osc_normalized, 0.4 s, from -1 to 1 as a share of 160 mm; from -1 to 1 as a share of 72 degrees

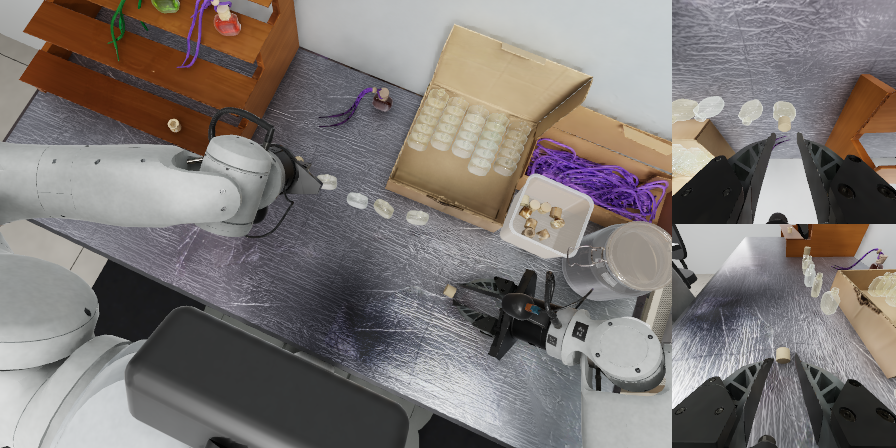R 263 -183 25, 5 76 -64, 100 -7 0, 33. L 342 164 84, 50 0 -87, 0 100 0, 32. Camera 115 -17 823, 21 10 -97, 41 -91 0

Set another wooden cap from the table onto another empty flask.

[0.005, 0.025, -0.031, 0.000, 0.001, 0.008, 0.21, 0.000, 0.000, 0.000, 0.000, 0.000, 0.000, 0.21]
